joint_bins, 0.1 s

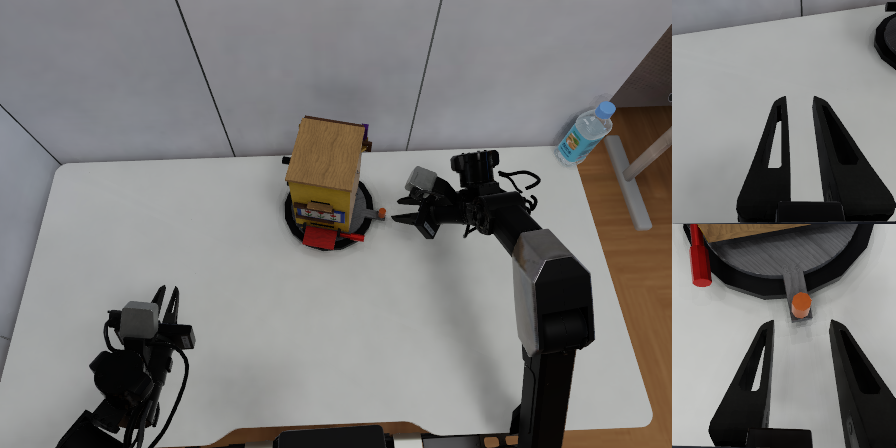R joints 7 128 -98 25 42 -45, 473 -155 73, 32 72 -62, 91 -42 -1, 35. L joints -29 67 -21 -31 24 -1, 290 252 173, 96 -6 -28, -9 -99 -10, 18. Camera 72 -12 879, 42 -1 -91, -5 -100 -1

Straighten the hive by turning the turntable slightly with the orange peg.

128 128 128 128 128 128 95 129 127 128 129 127 128 49
